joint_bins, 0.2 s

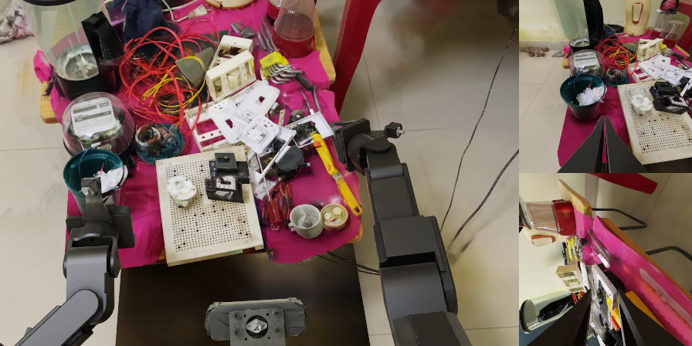R joints -44 9 7 -37 -89 -15 28, 697 -205 60, 81 38 -44, -41 -18 -90, 31. L joints 18 -40 -40 120 27 48 -45, 454 237 202, 91 0 -41, 0 -100 0, 2. Camera -110 10 1094, 56 -3 -83, -6 -100 0

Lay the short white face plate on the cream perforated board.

124 127 129 137 128 134 127 78 128 128 128 128 128 128 128 6
